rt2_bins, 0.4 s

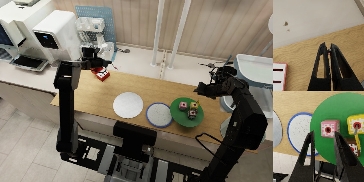R 425 -247 260, 40 38 -83, -4 -90 -43, 22. L 566 322 217, 74 -44 -51, -37 -90 25, 3. Camera -95 -41 904, 56 15 -82, 26 -97 0

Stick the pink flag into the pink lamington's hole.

0 140 144 147 189 167 88 193 112 46 150 71 134 118 255
